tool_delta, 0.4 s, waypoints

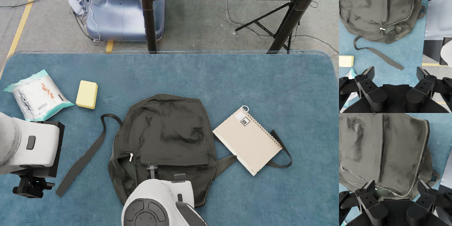R -46 701 65, -2 97 24, 11 24 -96, 85. L -267 528 102, 2 100 2, 0 2 -100, 85. Camera 847, -1 92 39, 100 1 0

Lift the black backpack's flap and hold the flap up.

R503505539498499500500
